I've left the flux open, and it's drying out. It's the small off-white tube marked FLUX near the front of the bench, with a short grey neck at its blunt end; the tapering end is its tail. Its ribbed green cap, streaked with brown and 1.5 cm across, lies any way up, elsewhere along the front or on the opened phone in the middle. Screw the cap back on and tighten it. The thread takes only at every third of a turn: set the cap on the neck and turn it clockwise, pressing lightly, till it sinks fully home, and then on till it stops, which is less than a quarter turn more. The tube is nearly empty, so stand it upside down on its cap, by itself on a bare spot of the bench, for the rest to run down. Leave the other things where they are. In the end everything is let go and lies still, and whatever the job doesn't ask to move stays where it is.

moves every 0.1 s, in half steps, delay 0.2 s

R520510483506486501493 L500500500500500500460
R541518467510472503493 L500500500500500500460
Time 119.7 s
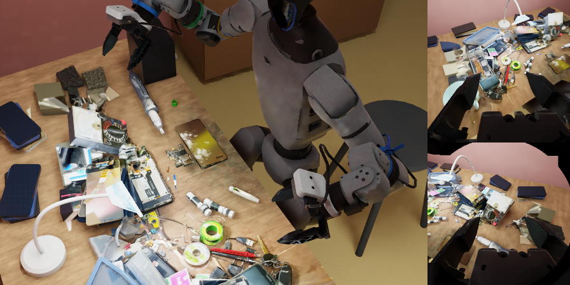C548 R443702488449560438425505566082e498698519 L529704382418557498495497600082e585702408

R570528441517450506489 L500500500500500500464
R586534426521438508492 L500500500500500500483
R596538418525432508488e522496520 L500500500500500500494e514486503
R600540416525430508492e512488521 Le518484504
R603540415525428508488
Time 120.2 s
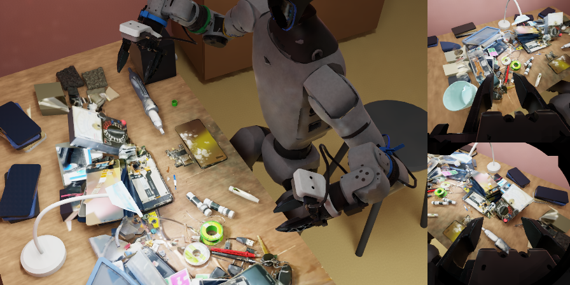C548 R456709477469567433408496539066e501699521 L528704382418557497495497600033e585702408

R603542415523428507492 L498496499
R602542421523430507488
R601544423526432506492
R600546424526432506488
R600550429529434505491 Le514486503
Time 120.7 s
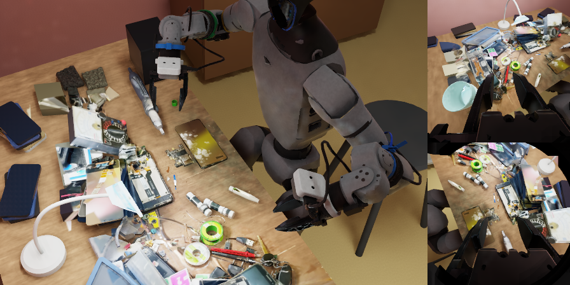C548 R478717459500578438402488485048e498697518 L528703382418557498495498600033e587700408

R603554433527434504488 Le514486503
R604556433529434505492
R601558436530436503495
R596558436530436506500
R589564442530440506500
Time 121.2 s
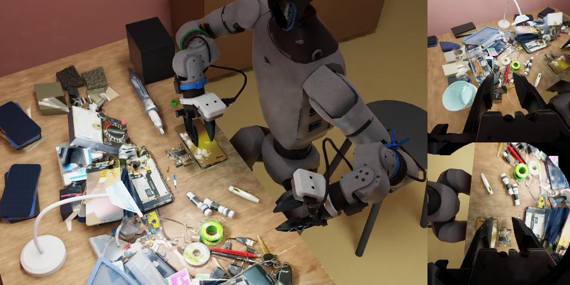C548 R500726442523589460424491436033e487695500 L528703382418557498496497600033e588699408

R581568444528444507500
R551572465517464506500
R522570482509484504500
R504542493
R503514490
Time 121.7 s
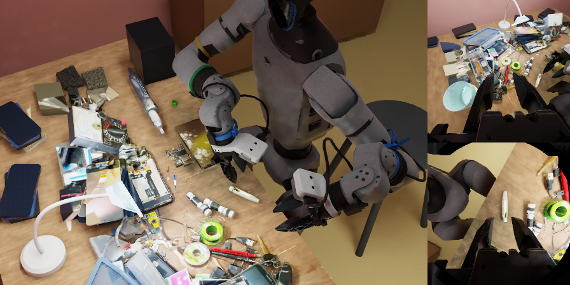C548 R515741433530594485450502414033e487696479 L528703382418557498495497600033e588699408

R500498491
R502496492
R502496492
R502496492
R501496494
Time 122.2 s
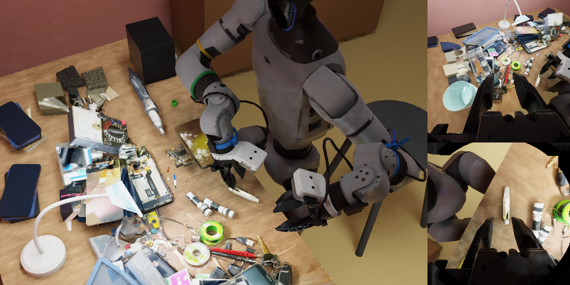C548 R515743433529595486450502413033e488697479 L528703382418557498495497600033e588698408

R500498496
R500498496
hold
hold
hold
hold
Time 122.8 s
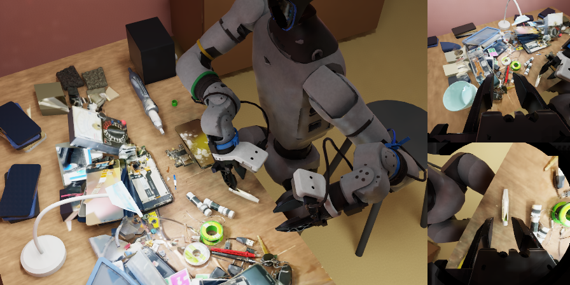C548 R515743432529594485451501413033e488697478 L528703382418557498495497600033e588698408

R499504497
R499510493
R499510493500498500500
R500514496
R501516498
R503516499
R502516501
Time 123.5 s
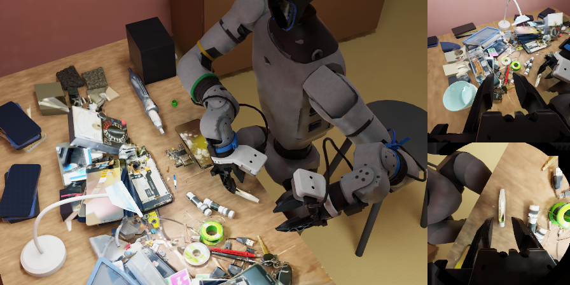C548 R515744430529594484451500413033e489698478 L528703382418557498495497600033e588698408

R501518503
R502514505
R502516505
R502518505
R502516505
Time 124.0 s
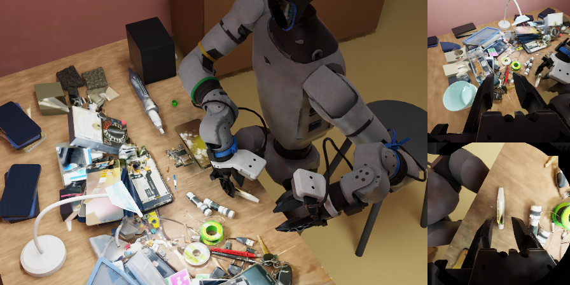C548 R514747429529594484451500413033e490699478 L528703382418557498495497600033e588698408

R503514504
R503516504
R504514504
R500500500500500500500
R500500500
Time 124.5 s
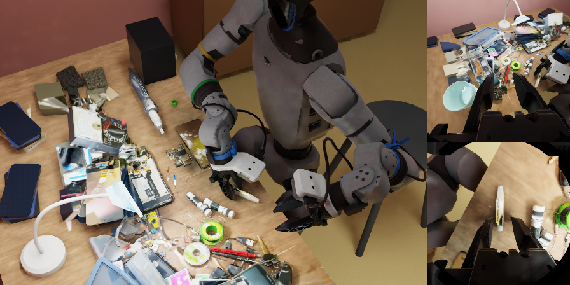C548 R514749429529594483452499412033e490699478 L528703382418557498495497600033e588698408

hold
hold
hold
R499500502
R499500502500500500468
R501500503500500500468
